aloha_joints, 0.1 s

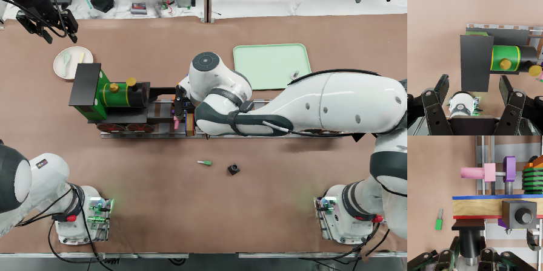R joints 78 18 -18 -109 11 128 -34, 283 31 190, -4 4 -100, 100 0 -4, 28. L joints 44 -30 -42 -114 -19 92 5, 440 454 458, -1 0 -100, 3 -100 0, 70. Camera -92 21 1039, 35 1 -94, 0 -100 -1
[0.763, -0.519, -0.734, -1.988, -0.325, 1.602, 0.089, 0.82, 1.370, 0.323, -0.322, -1.899, 0.198, 2.231, -0.602, 0.33]

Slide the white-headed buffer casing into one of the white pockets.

[0.763, -0.519, -0.734, -1.988, -0.325, 1.602, 0.089, 0.82, 1.373, 0.341, -0.320, -1.887, 0.194, 2.240, -0.595, 0.00]
